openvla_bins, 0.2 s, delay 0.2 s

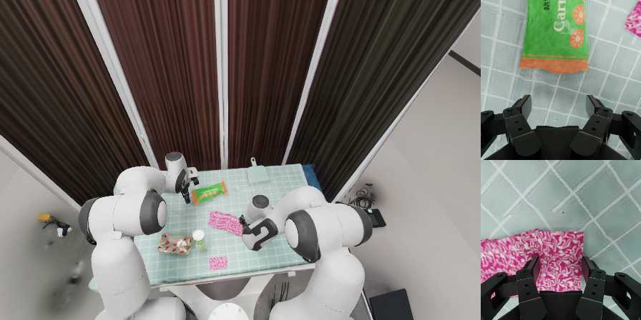R 48 365 1183, -10 60 79, 82 50 -27, 52. L -296 198 1245, -1 66 75, 41 69 -60, 68. Camera 1161, 2 -64 -77

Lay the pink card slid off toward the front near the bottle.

128 121 120 128 128 128 157 128 128 128 128 128 128 205
